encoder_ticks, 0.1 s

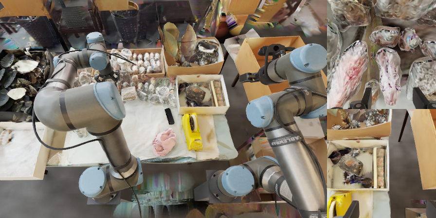R joints -72 -54 -112 -79 82 14, 371 -366 407, 46 -1 -89, 2 -100 2, 88. L joints -75 -108 -97 -77 91 0, 548 320 122, -17 -4 -98, 27 -96 0, 58. Camera -108 22 1032, 48 -2 -88, -1 -100 1
1224,1432,774,1150,2986,2210,88,1200,824,944,1174,3082,2043,58

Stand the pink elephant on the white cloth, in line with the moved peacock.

1224,1432,774,1150,2986,2210,88,1201,824,922,1195,3081,2034,57
